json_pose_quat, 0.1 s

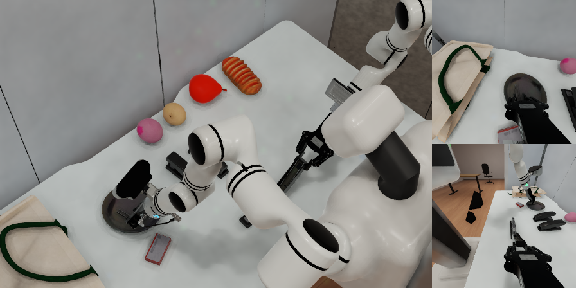R 284 -143 89, 3 77 -64, 100 -3 0, 28. L 475 240 39, 53 12 -84, 24 -97 1, 24. Camera -230 621 1426, 43 -39 -82, -68 -74 0
{"right": {"position": [0.284, -0.143, 0.089], "rotation": [0.293, -0.649, -0.632, -0.305], "gripper": 0.028}, "left": {"position": [0.475, 0.240, 0.039], "rotation": [0.029, -0.951, -0.117, -0.284], "gripper": 0.024}}

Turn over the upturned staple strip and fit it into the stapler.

{"right": {"rotation": [0.292, -0.650, -0.632, -0.304], "gripper": 0.024}, "left": {"position": [0.474, 0.239, 0.034], "rotation": [0.033, -0.951, -0.122, -0.281], "gripper": 0.023}}
